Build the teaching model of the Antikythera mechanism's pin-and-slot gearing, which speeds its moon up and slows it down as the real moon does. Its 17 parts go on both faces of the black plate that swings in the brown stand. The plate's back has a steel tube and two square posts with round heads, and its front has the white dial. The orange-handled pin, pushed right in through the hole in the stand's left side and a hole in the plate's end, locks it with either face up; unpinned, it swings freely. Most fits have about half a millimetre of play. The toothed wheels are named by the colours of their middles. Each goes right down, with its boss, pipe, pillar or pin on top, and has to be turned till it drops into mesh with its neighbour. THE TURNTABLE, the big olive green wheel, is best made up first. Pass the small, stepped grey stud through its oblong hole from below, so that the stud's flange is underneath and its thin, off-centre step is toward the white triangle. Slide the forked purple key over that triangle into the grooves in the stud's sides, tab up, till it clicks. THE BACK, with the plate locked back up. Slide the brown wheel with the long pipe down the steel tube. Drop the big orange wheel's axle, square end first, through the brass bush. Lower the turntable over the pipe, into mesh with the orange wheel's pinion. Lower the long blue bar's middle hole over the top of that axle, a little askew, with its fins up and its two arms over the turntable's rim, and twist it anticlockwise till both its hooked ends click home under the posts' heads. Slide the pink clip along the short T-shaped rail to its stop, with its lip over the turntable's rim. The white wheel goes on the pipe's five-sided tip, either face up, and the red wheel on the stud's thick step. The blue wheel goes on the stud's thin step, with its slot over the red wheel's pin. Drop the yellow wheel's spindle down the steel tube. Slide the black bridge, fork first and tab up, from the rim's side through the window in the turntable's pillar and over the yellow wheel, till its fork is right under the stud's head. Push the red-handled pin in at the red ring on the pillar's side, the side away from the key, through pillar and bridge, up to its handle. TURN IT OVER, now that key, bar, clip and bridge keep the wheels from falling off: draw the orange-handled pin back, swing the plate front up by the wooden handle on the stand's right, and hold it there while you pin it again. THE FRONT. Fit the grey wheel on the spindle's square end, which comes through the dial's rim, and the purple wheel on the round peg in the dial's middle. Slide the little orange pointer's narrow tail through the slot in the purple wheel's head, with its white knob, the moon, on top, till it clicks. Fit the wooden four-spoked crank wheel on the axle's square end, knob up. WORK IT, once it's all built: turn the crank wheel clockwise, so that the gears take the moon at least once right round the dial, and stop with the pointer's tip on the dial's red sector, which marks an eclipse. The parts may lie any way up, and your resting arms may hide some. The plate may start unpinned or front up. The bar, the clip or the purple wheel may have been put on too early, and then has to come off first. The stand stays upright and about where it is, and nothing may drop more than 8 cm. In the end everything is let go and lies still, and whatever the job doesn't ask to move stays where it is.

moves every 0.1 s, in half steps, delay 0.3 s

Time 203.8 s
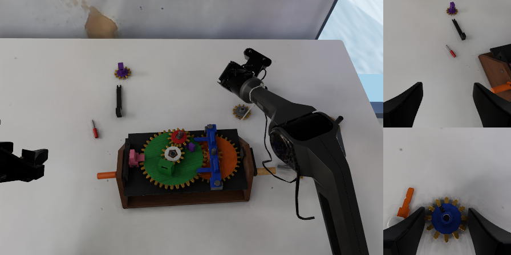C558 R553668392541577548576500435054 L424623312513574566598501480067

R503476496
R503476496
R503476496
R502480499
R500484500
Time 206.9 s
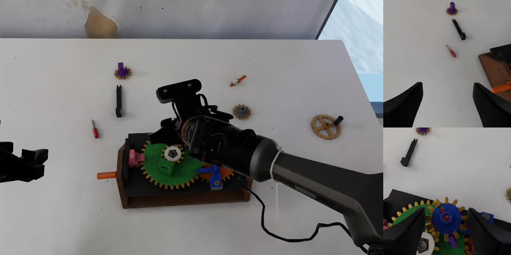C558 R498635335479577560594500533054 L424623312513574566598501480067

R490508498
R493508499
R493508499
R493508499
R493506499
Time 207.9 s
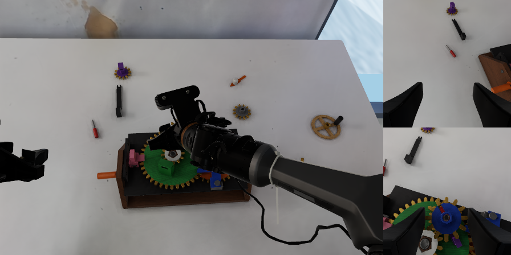C558 R497636335476576561593501535054 L424623312513574566598501480067

hold
hold
hold
hold
R499472507500504500490
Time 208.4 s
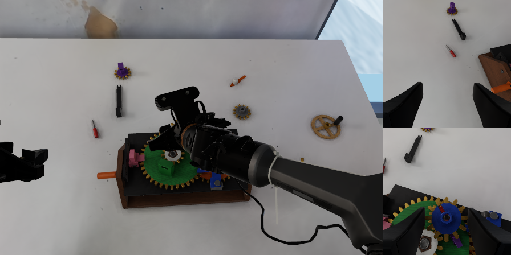C558 R497636335476576561594501535054 L424623312513574566598501480067

R496444515
R489464556497518499490
R484500592496532500490
R491544615495540498490
R499568620494544496490
R510576619496546497490
R517576616499544498490
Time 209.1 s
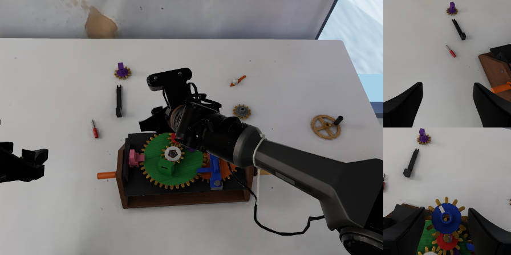C558 R493634347483576563597502524054 L424623312513574566598501480067

R526576605500542500490
R529574595500540500490
R533568579502536499490
R534562568502532499490
R530550544502522499490
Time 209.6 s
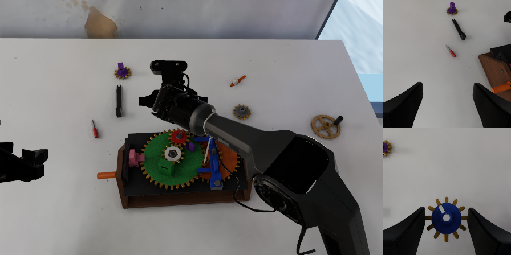C558 R494654369501578563600501497054 L424623312513574566598501480067

R521540525502514499490
R513524514502508499490
R510512511502506499490
R507500510
R505492511
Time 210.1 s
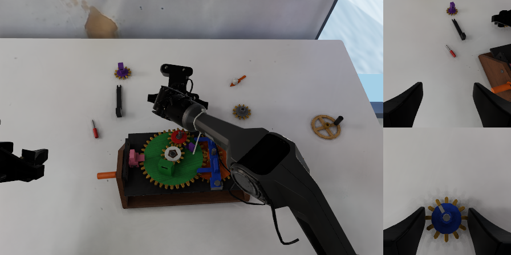C558 R498667377511578562599499483054 L424623312513574566598501480067

R504486509
R504486509
R506488508
R506488508
R505490506
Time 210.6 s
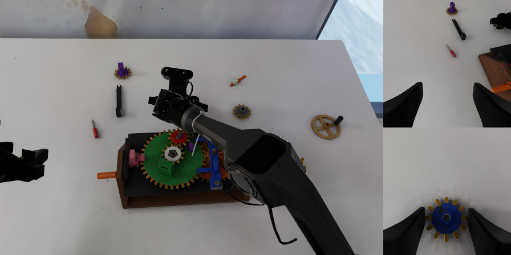C558 R498669377511578562598499483054 L424623312513574566598501480067

R506492504
R504494503
hold
hold
hold
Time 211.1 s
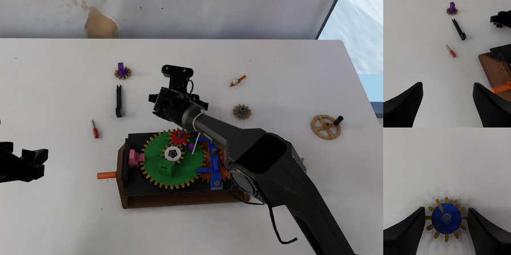C558 R498667378511577563598500482054 L424623312513574566598501480067

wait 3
R500504500
R499510498501500502490
R497516499502500504490
R497520499
R497518499
R496516500
R496514497
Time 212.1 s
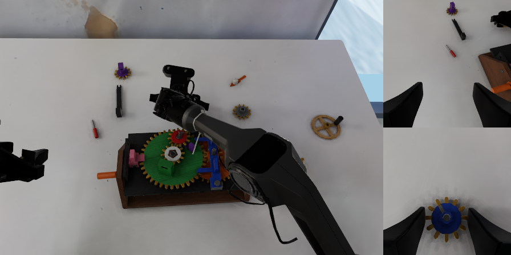C558 R499668378512577563598501480054 L424623312513574566598501480067

R496514497
R496514497
R496514497
R496512497
R499510498
R499506498
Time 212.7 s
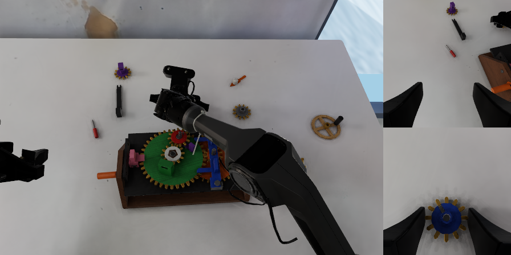C558 R499669378511577563598501481054 L424623312513574566598501480067

hold
hold
hold
R500500500501498502514
R500500500501498502513
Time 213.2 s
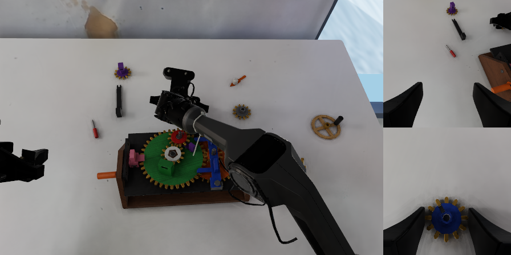C558 R499670378511577563598501481054 L424623312513574566598501480067

R500498500500500500509
hold
hold
hold
R500484496
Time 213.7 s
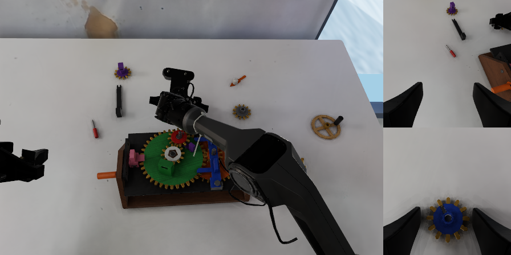C558 R498670378510577564598502483066 L424623312513574566598501480067

R499470489
R499458485
R498450481
R497464484
R498482486
R498494490
R500498491
R498496492
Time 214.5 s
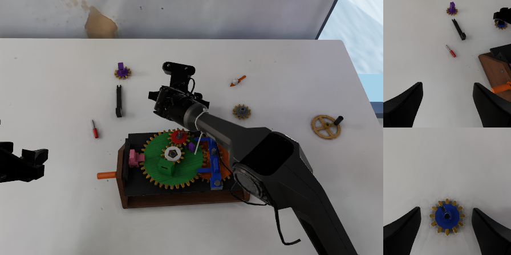C558 R498663377510576564598503481066 L424623312513574566598501480067

R498496492
R497496495
R498496496
hold
hold
hold
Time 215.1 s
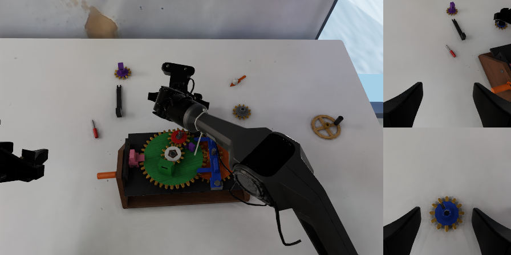C558 R498663376510577563598502482066 L424623312513574566598501480067

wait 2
R543482502492500497500 L503498539490500498510
R588462503486498493500 L506494577480500494510
R620448505481498493500 L513496607476496496505
R631442506482498495500 L516500618476494500500
R629444496481496498500 L528512615479494503500
